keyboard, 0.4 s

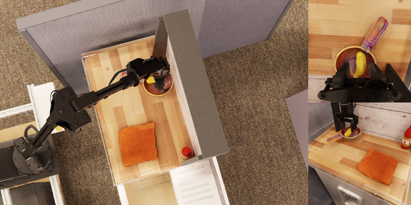R 5 1443 286, 0 100 1, -31 0 95, 38. Camera 1488, 0 99 15, 100 0 0

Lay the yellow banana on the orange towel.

> f10 w1 x1
